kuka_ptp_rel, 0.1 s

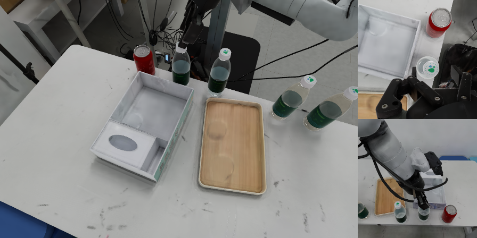R joints 91 86 133 -102 -1 -53 -10, 345 -171 216, 23 -29 -93, -78 -63 0, 62. Camera 685 126 595, -34 -31 -89, -68 74 0

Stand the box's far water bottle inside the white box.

PTP_REL {A1 -0.06, A2 0.06, A3 -0.01, A4 -0.15, A5 0.01, A6 0.13, A7 -0.02}
GRIP(61.4)
